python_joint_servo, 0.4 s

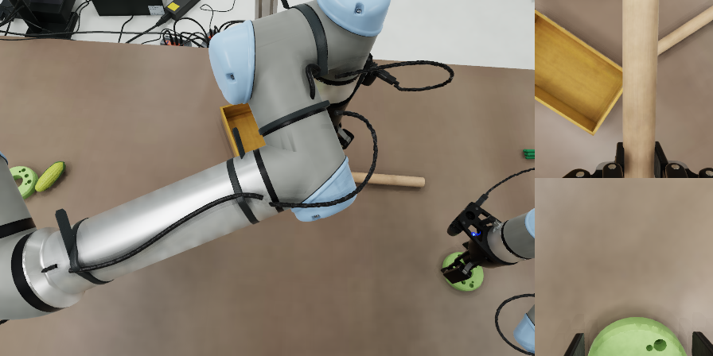R joints 45 -94 100 -58 119 13, 389 -506 21, 0 0 -100, 70 -71 0, 88. L joints -39 -170 -65 -73 -114 -28, 537 -114 277, 0 1 -100, -56 -83 0, 27. Camera 227 -29 834, 39 -2 -92, 4 -100 4
right.servo_j([0.787, -1.633, 1.742, -1.016, 2.073, 0.225])
right.gripper.move(0.088)
left.servo_j([-0.681, -2.967, -1.142, -1.283, -1.994, -0.480])
left.gripper.move(0.027)

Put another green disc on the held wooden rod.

right.servo_j([0.775, -1.635, 1.725, -0.993, 2.064, 0.237])
left.servo_j([-0.680, -2.972, -1.139, -1.278, -1.989, -0.156])
left.gripper.move(0.008)
